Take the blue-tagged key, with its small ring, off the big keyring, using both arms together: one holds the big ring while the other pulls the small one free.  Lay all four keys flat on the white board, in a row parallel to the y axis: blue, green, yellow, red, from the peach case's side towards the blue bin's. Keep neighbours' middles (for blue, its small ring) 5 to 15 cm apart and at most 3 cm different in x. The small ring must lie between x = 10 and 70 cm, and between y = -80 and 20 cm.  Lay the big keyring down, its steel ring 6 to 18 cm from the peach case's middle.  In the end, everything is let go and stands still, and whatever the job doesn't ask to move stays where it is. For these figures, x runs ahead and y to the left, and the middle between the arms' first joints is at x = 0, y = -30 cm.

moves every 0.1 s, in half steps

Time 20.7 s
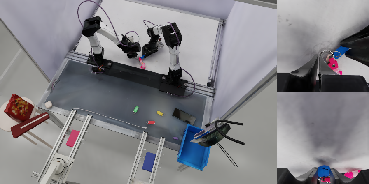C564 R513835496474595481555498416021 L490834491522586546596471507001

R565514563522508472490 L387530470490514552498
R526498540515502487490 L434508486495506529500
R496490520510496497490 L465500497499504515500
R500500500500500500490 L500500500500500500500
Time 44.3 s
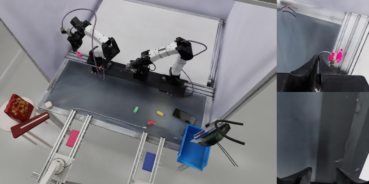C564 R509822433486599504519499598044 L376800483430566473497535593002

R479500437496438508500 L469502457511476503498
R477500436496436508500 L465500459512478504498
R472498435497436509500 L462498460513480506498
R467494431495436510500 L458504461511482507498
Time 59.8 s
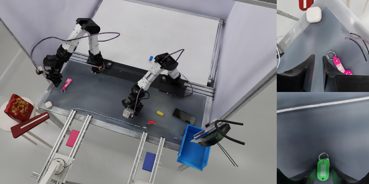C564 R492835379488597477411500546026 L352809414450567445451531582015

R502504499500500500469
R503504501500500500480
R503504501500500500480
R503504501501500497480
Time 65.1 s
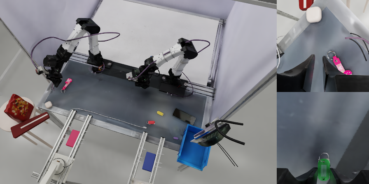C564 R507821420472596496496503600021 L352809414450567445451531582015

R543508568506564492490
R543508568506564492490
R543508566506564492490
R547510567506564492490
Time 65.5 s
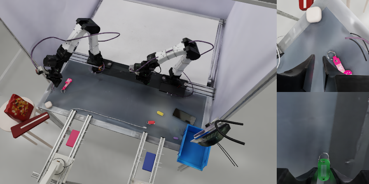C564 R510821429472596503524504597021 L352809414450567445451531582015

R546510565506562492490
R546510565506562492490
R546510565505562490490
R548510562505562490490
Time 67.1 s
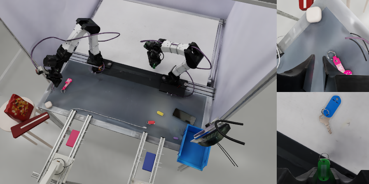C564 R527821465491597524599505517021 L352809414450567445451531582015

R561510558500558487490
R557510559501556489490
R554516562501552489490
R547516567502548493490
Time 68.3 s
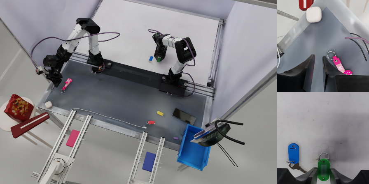C564 R539830485504597524596503472021 L352809414450567445451531582015

R519530500499502492490
R518530498499500492490
R518526496499500492490
R520524496499500492490
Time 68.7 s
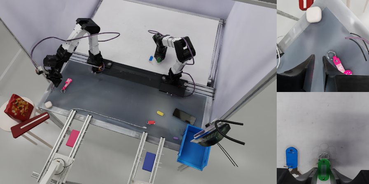C564 R540833486504597524596503472021 L352809414450567445451531582015

R519522494499502492490
R519520494498502492523
R518518492497502490523
R518516492497502490522
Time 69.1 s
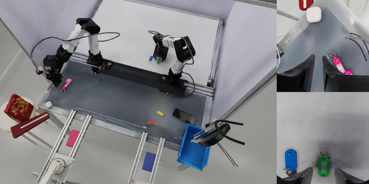C564 R540834486503597525596504472042 L352809414450567445451531582015

R518514490497502490500
R518512490497502490500
R518512490497502490500
R516512491498502492500
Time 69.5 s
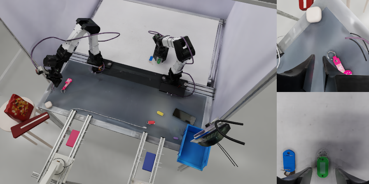C564 R541835486505597524596502472043 L352809414450567445451531582015

R515508493498502492500
R510504497
R504500501
hold
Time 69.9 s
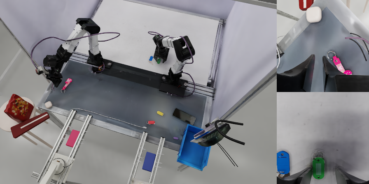C564 R542836485508597523596499471043 L352809414450567445451531582015

hold
hold
hold
R497484497
R496472495
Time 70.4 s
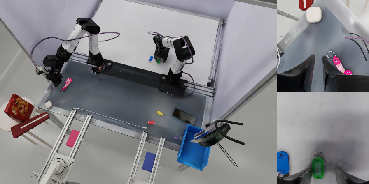C564 R542836485508597522596498471043 L352809414450567445451531582015

R489452487501498502500
R482432483
R468424473506494504500
R464428459503490503500
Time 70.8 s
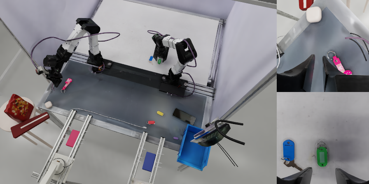C564 R540828482507597524597499475043 L352809414450567445451531582015

R464446442498488501500
R466458435496488501500
R463470432496486501500
R462476435497484503500
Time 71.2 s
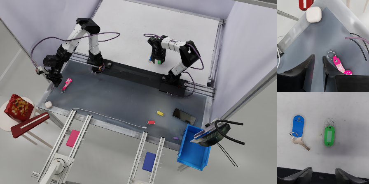C564 R535824472505597522599498485043 L352809414450567445451531582015

R458482436499484503500
R458484436499484503500
R457488434497482503500
R459488433497482503500
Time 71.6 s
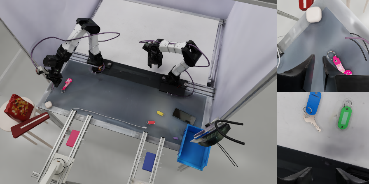C564 R528823462502598522600498499043 L352809414450567445451531582015

R462488435497480503500
R461488433497480503500
R464488430497478503500
R466486427495478504500
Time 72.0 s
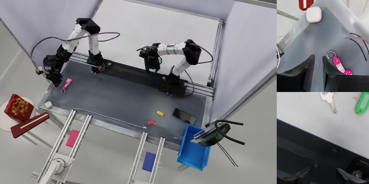C564 R523823451499598521599498514043 L352809414450567445451531582015

R471488425495478504500
R475488424492478502500
R482488420492476502500
R486488418492476501500
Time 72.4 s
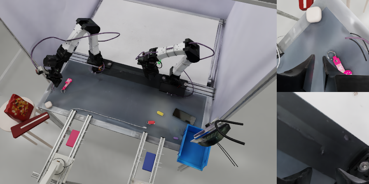C564 R521823440496598520596498529043 L352809414450567445451531582015

R491488415490476501500
R495488415490476501500
R504488415490476501500
R508488415489474499500
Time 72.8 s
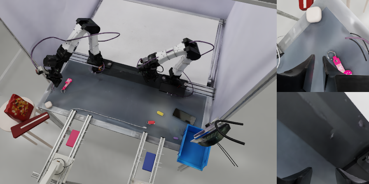C564 R521823428493598517589498545043 L352809414450567445451531582015

R512488414489476499500
R514488415491476497500
R516488415491476497500
R518488414491476497500
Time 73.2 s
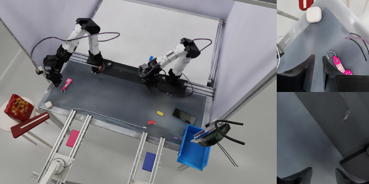C564 R523823417492599514580498559043 L352809414450567445451531582015

R519488416491478497500
R521488415491478497500
R521488415491478497500
R520490413491478497500
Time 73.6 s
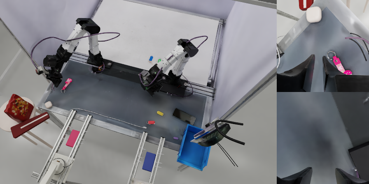C564 R526823405491599511570498571043 L352809414450567445451531582015

R520488413490480495500
R519488412490480495500
R519488410491482497500
R519490410491482497500
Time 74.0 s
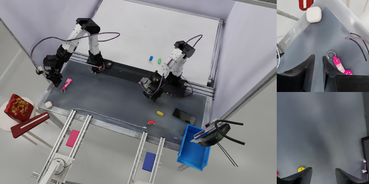C564 R530823394492599510560497580043 L352809414450567445451531582015

R519494410491484497500
R519500410491484497500
R518506414491488497500
R516510421491490497500
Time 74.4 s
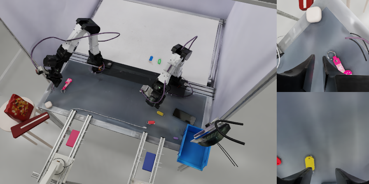C564 R533825383492599509551496586043 L352809414450567445451531582015

R514508432489494497500
R507500449489498499500
R505500456489500499500
R504502461491502499500
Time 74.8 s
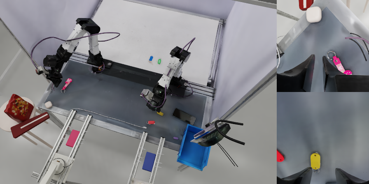C564 R534827379492599508549497587043 L352809414450567445451531582015

R506506460491502499500
R508508461491502499500
R507502464491502499500
R506504468491502499500
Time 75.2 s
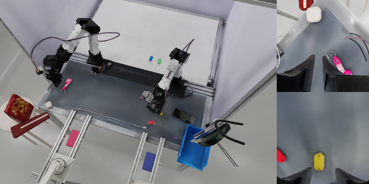C564 R534830376492599507550498587043 L352809414450567445451531582015

R506508475493502498500
R507510477493500498500
R508506480495500497500
R510504484495500497500
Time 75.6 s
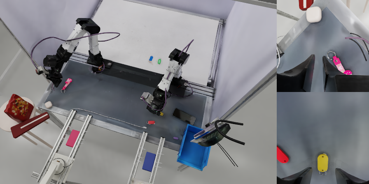C564 R533831374491599506550499587043 L352809414450567445451531582015

R511500488
R511500490
R511500490
R512500492
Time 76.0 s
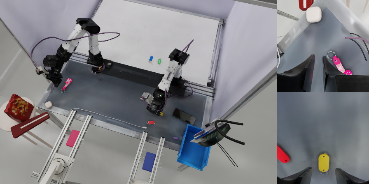C564 R534831374491599505550500587043 L352809414450567445451531582015

R510500492
R507500496
R504500499
hold
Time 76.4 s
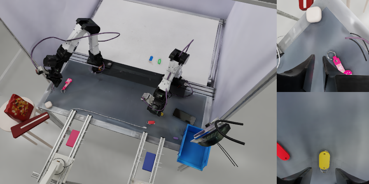C564 R535831373492600504550500587043 L352809414450567445451531582015

hold
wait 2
R492510507
R485518511500502500500
R485530513
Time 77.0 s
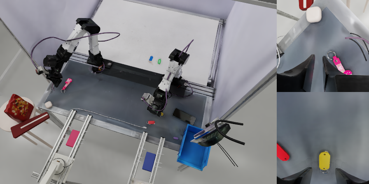C564 R534832373492600504550501586043 L352809414450567445451531582015

R489536510
R491536505
R492532501
R492520501
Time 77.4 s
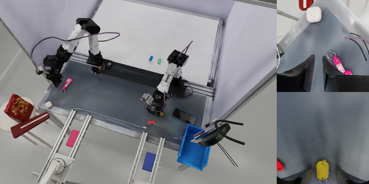C564 R534836374493600504552500586043 L352809414450567445451531582015

R492512502
R493510504
R494508506
R496508508
R496508506
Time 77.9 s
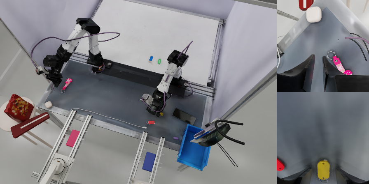C564 R534836374493600504551500586043 L352809414450567445451531582015

R496508506502498499460
R494508508502498499460
R494508508502498499469
R494508506503498501479
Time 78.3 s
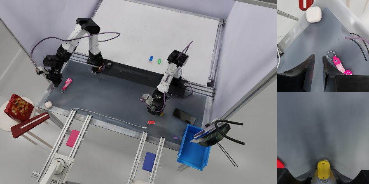C564 R534836374494600504551500586022 L352809414450567445451531582015

R494508506503498501479
R494508506503498501479
R494492506
R496480506
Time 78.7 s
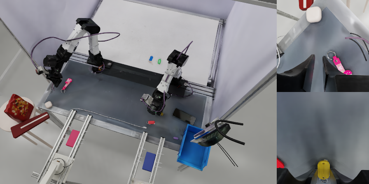C564 R534836374494600503550500586022 L352809414450567445451531582015

R496460506
R493440504
R492440502
R491446499
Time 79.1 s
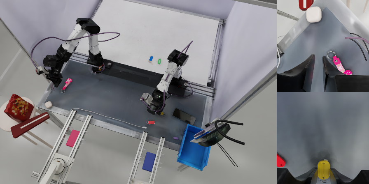C564 R534833374495600505551499586022 L352809414450567445451531582015

R494460500
R494468502
R491470499
R491470497
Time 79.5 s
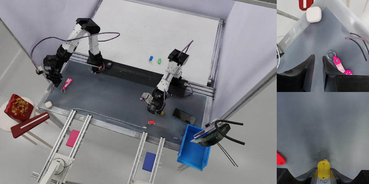C564 R534832375495600505550498586022 L352809414450567445451531582015

R490472495
R492480496
R498492501
hold
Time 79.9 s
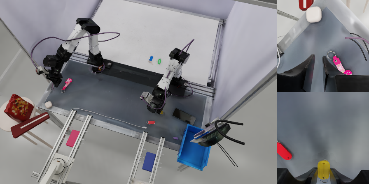C564 R533829374493600504550500586022 L352809414450567445451531582015

hold
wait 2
R497494511
R495486523
R491476543500506500490
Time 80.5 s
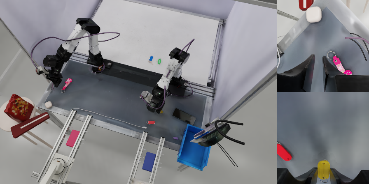C564 R532827375492600503551501586022 L352809414450567445451531582015

R490470558502508499490
R493476574503512497490
R498488583507514496490
R502500590508514493490
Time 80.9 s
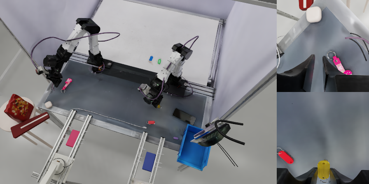C564 R528822384491600502558504581022 L352809414450567445451531582015

R503506587506516494490
R501510586504516494490
R500512582504518494490
R501514580504518494490
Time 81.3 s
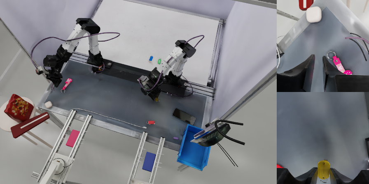C564 R525821397491600504567503574022 L352809414450567445451531582015

R500514578504518492490
R500514578504518492490
R500512576502518493490
R502514575502520493490
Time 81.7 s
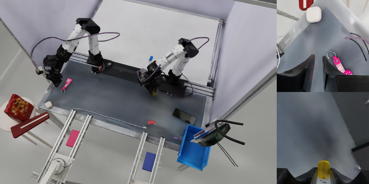C564 R522821409492600506577503564022 L352809414450567445451531582015

R503514573502520493490
R503514573502520493490
R502514571500520494490
R502514571500520494490
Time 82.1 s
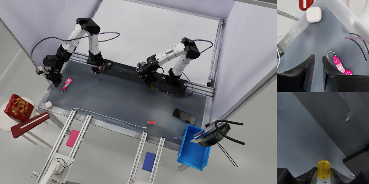C564 R520821421493599507586502552022 L352809414450567445451531582015

R502514571500520494490
R505514568498520494490
R507516567498520494490
R509516566498520494490
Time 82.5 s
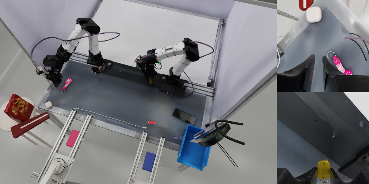C564 R519820433495599509592502538022 L352809414450567445451531582015

R510514564498520494490
R515514565496520495490
R517514564497522497490
R521514563497522497490
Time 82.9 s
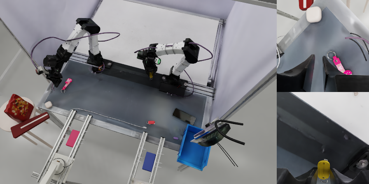C564 R521820445497600509597501523022 L352809414450567445451531582015

R522514560497520497490
R526516559495520497490
R528516558495520497490
R531514557496520499490
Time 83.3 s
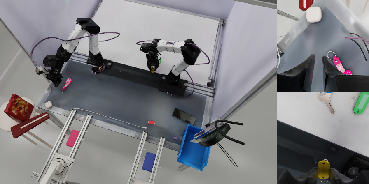C564 R525821456499600510600500508022 L352809414450567445451531582015

R533514555496518499490
R536514551496518499490
R538514551496518501490
R541514548496516501490
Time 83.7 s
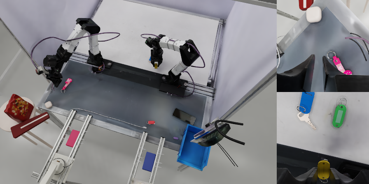C564 R533821465502600509600499494022 L352809414450567445451531582015

R543512547497516503490
R544512544497514503490
R545512542497514503490
R549516539497512503490
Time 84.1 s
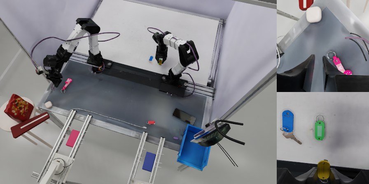C564 R542821472504600508598498481022 L352809414450567445451531582015

R548518537497512505490
R549524534497510505490
R550532530497508505490
R545546523497504505490
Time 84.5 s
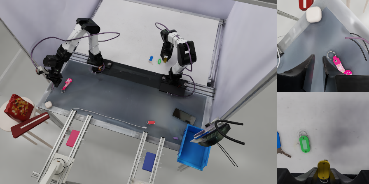C564 R552822478505600508596498471022 L352809414450567445451531582015

R539554515497500505490
R524550509498498507490
R513548508500496506490
R505544509501494508490
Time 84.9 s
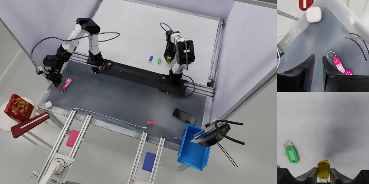C564 R558827479505600507595497469022 L352809414450567445451531582015

R502544508500494506490
R499540504500496506490
R497536505500496506490
R494536502500496506490
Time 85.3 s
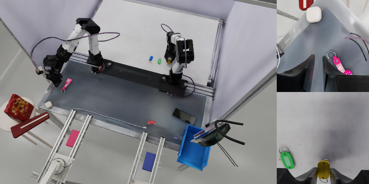C564 R559831480505600507596498471022 L352809414450567445451531582015

R494536502500498506490
R492534501500498506490
R492530501500498506490
R490528501500498506490
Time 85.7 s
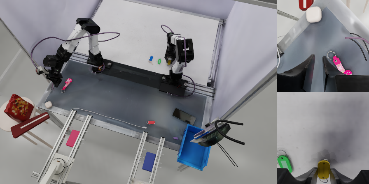C564 R560833480505600508596498471022 L352809414450567445451531582015

R491524499498500507523
R491522497498500507523
R490520495498500507522
R490518495497500505500
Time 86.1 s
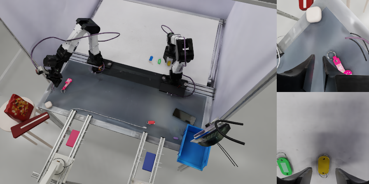C564 R560834481504600508596498471044 L352809414450567445451531582015

R489518493497498505500
R490518495497498505500
R492516494
R493510498
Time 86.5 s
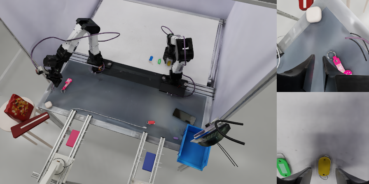C564 R559836480503600507596499471044 L352809414450567445451531582015

R496504501
hold
hold
hold
